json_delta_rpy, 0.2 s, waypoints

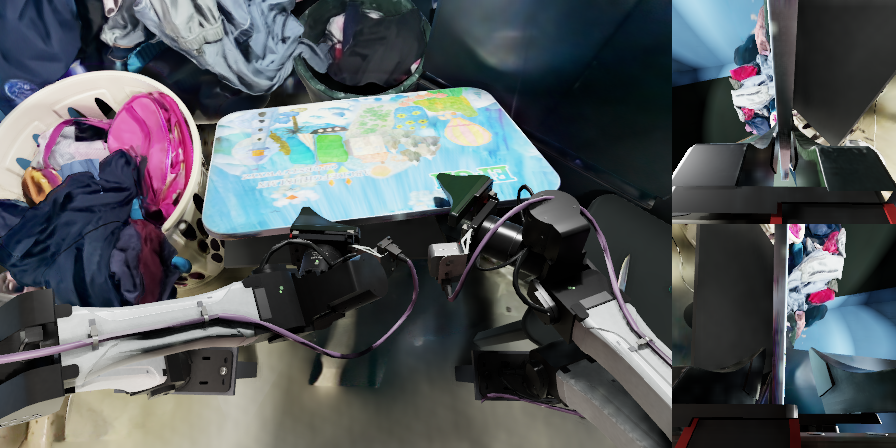R 265 -140 701, 51 79 -34, 49 6 87, 69. L 235 69 698, 86 -9 -51, -51 -2 -86, 16. Camera 4 -8 1355, 32 5 -95, 2 -100 -5

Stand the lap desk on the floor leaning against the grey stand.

{"right": {"position": {"x": 0.6, "y": 2.7, "z": -13.3}, "rotation": {"roll": 0.0, "pitch": 0.0, "yaw": 2.0}, "grip": 0.80}, "left": {"position": {"x": 1.9, "y": 1.5, "z": 25.6}, "rotation": {"roll": -1.6, "pitch": -3.3, "yaw": 1.5}, "grip": 0.00}}
